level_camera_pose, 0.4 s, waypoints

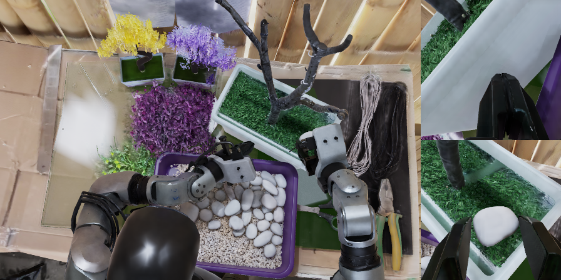R 202 854 268, -22 60 77, 97 1 26, 41. L 87 935 284, 72 34 60, 34 59 -73, 0. Camera 1009, 0 95 30, 100 0 0
R550713317478560577597501526041 L522734321572534560534559427000

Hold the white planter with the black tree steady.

R554715322478560577596501527022 L523731321573531561535560428000
